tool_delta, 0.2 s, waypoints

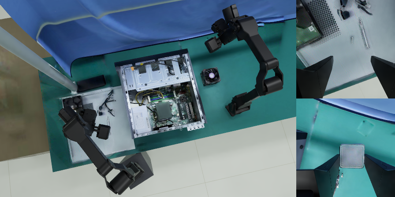R 361 993 453, -12 98 15, 85 3 52, 35. L -249 1012 24, 3 100 3, 98 -2 -20, 61. Camera 1140, 1 99 17, 100 -1 0

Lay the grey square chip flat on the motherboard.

R490468445500500506465 L497499482500500500499
